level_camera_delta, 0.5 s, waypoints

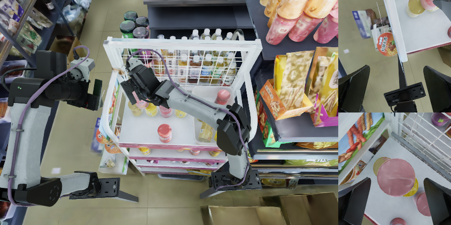R -138 687 467, -47 59 65, 81 1 58, 87. L -298 581 355, 17 82 55, 95 1 -30, 86. Camera 896, -1 89 46, 100 1 0

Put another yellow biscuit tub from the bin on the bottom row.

R598487475501500500500 L500500500500500500501
